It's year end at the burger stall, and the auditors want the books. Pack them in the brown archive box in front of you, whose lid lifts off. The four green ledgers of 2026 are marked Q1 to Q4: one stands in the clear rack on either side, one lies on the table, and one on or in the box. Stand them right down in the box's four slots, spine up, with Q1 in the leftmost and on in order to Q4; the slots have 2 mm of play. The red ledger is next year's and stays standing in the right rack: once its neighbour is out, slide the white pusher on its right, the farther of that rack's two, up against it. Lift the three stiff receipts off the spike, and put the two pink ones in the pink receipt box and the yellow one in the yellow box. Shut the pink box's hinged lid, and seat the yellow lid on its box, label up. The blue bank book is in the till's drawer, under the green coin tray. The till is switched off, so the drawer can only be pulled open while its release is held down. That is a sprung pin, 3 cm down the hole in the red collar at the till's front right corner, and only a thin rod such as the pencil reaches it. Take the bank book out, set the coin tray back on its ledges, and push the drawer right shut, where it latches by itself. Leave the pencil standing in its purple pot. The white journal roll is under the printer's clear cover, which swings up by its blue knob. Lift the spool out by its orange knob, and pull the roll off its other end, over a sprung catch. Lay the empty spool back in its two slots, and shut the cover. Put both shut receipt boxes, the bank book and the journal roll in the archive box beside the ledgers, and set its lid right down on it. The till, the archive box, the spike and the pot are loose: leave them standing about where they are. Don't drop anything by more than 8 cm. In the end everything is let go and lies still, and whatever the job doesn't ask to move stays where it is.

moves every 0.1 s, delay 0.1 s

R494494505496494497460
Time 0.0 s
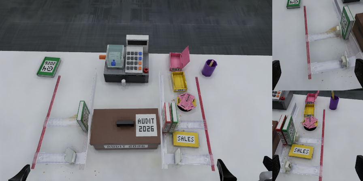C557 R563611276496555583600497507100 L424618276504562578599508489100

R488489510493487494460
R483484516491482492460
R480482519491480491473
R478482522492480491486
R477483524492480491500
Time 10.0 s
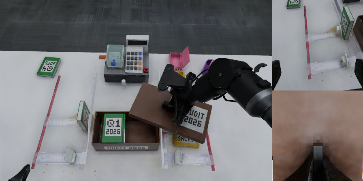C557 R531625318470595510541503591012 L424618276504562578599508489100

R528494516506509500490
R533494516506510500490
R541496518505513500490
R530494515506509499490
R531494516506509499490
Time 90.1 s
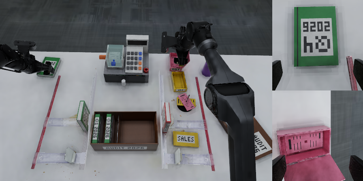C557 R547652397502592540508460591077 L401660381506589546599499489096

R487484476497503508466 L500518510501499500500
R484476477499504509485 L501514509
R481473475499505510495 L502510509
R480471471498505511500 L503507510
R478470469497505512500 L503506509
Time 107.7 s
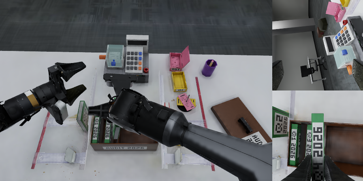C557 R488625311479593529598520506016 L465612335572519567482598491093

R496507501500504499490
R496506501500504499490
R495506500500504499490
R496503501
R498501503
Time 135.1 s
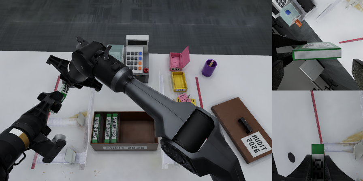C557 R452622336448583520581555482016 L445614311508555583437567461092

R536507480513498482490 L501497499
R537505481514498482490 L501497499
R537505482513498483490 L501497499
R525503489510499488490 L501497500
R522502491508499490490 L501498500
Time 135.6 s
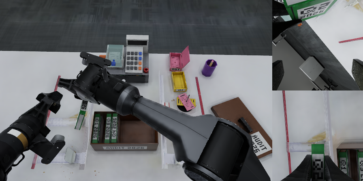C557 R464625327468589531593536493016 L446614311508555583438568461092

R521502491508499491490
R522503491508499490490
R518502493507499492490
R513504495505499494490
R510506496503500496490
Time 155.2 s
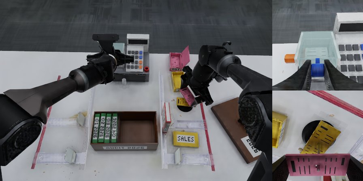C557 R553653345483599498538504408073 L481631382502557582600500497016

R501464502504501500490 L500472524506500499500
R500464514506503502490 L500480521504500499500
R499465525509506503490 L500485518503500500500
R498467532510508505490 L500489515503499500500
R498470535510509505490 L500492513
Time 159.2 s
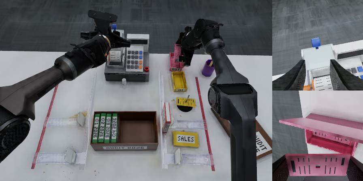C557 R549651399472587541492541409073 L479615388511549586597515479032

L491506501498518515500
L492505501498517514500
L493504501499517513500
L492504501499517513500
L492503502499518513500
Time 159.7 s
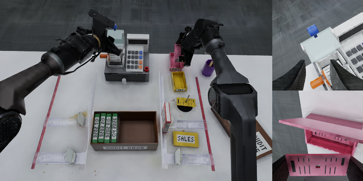C557 R549651399472587541492541409073 L476619387520557579585530457032

L491503502499518514500
L491503502499518514500
L490505503498518514500
L490509503498518515500
L490512503497518515500
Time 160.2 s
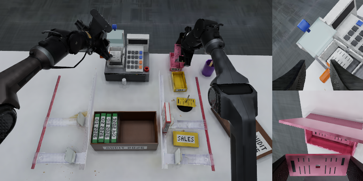C557 R549651399472587541492541409073 L474621386528564571563544436032

L490516502497518515500
L490518502497518515500
L490522502497518515500
L490525502497517515500
L490527502497516514500
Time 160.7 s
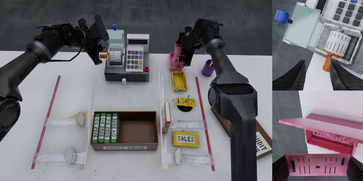C557 R549651399472587541492541409073 L471628386530574560533551421032

L491526502497515512500
L492521503498512510500
L493517503498510507500
L494514503499507505500
L495512503499506505500
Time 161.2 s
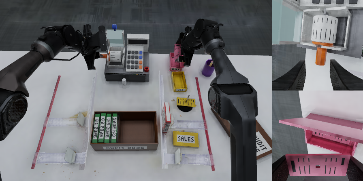C557 R549651399472587541492541409073 L468637386529580552509552415032

L495511503499505504500
L496510502499504503500
L495511502499504504500
L494511503499504504500
L494508503499503503500
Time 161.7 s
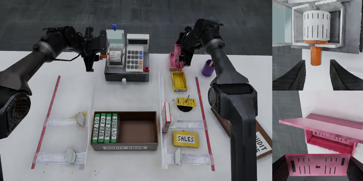C557 R549651399472587541492541409073 L468641385528583549500551414032

L495505503
L496503503
L496502503
L496502503
L496502503
L497501502
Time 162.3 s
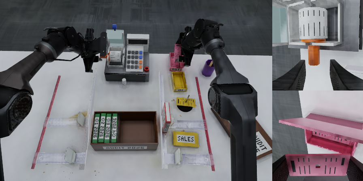C557 R549651399472587541492541409073 L467642386528584547497550413032

L498501501
hold
hold
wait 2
R500506500
R499512500
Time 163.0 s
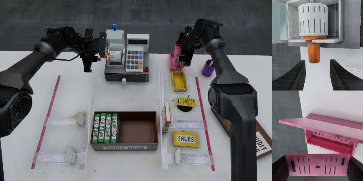C557 R549651399472587541492541409073 L466643386527584547497550413032

R499515501
R499515501
R499512501
R500511500
R499508500
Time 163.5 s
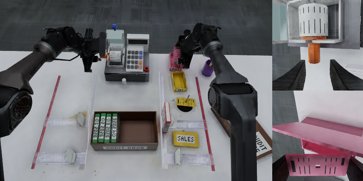C557 R549655399472586542493542409073 L466643386528584547497550413032

R499506500
R500505499
R500505499
R500505499499500500514
R500503500499500500512
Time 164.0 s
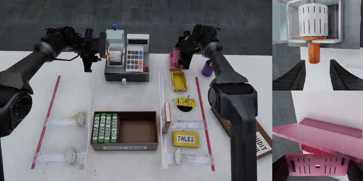C557 R549656399472586542493542409076 L466643386528584547497550413032

R500503500500500500507
R500502500
R500502499
hold
hold
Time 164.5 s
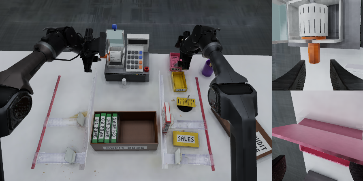C557 R549657399472587542493541409084 L466643386528584547497550413032

hold
R500486500
R500473500502500500500
R500461498
R500454496502499500500
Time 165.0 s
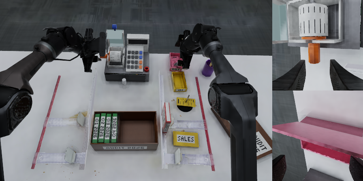C557 R549653399472586543493542410084 L466643386528584547497550413032

R501463486501492497500
R503476477500485493500
R504492471498480490505
R503502469497478490505
R503506470497478490500
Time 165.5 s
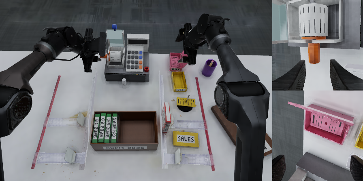C557 R549644392471588538511542410086 L466643386528584547497550413032

R504505471498478490500
R504504472499478490500
R505503473499478491500
R505504473499478490500
R505504472499478490500
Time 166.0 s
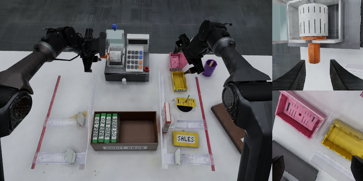C557 R549647380472593524543535417088 L466643386528584547497550413032

R505504472499478490500
R505504472499477489500
R505505472499477489500
R505505472499477489500
R505505472499477489500
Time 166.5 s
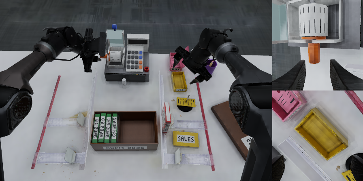C557 R550650368477596513570526434088 L466643386528584547497550413032

R506505473499477489500
R506505473499477489500
R506505473499477489500
R505505475499479490500
R505504478499481491500
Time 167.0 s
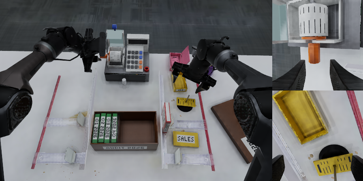C557 R551653356487599504590514459088 L466643386528584547497550413032

R504503482499484492500
R504500489500490494500
R503500492500492495500
R503500493501493496500
R503500492500492496500
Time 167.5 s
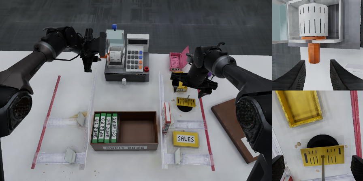C557 R551654349494600500597506476088 L466643386528584547497550413032

R503500492500492496500
R503500492500492496500
R503500491500493496500
R503499494500494497500
R503498497501497497500
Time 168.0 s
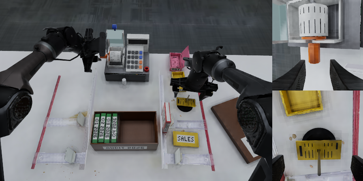C557 R552655346497600499599502485088 L466643386528584547497550413032

R503498499
R502498500
R502498500
R502498500
R502498500
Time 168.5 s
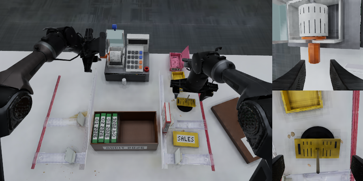C557 R552655345499600499599501488088 L466643386528584547497550413032

hold
hold
hold
hold
R499509501
R498516501
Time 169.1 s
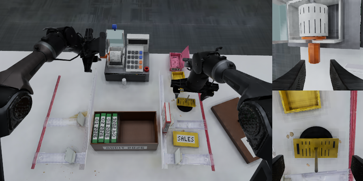C557 R552655345500600500599500488088 L466643386528584547497550413032

R498521501
R499519499
R500518499
R500516499
R500516499
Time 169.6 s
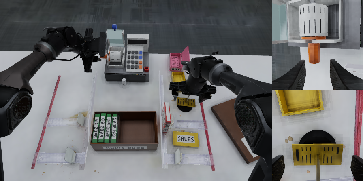C557 R552660346500600501599501488088 L466643386528584547497550413032

R500514499
R500513499
R500513499
R500513499
R500512499
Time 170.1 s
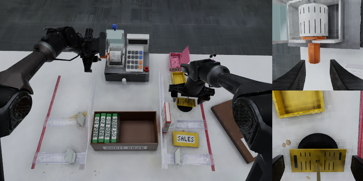C557 R552663346500600501599501488088 L466643386528584547497550413032

R500510498
R500508498
R500506498
R500506499
R501506498
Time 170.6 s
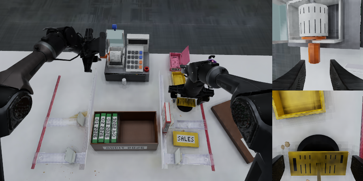C557 R552664346500600502599501488088 L466643386528584547497550413032

R501506499
R500504499499500500476
R500502499499500500476
R500501500500500501486
R500500500500500501491
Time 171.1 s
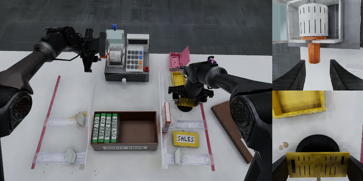C557 R552666345500600500599500488073 L466643386528584547497550413032

R500500500500500500492
R499500500499500500492
hold
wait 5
R500491499
R500483499
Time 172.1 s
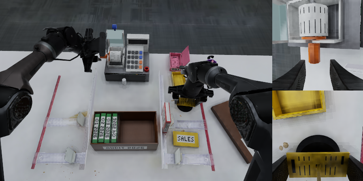C557 R552666345500600500599500488073 L466643386528584547497550413032

R500474500
R500468500
R500466501
R500466500
R500466500
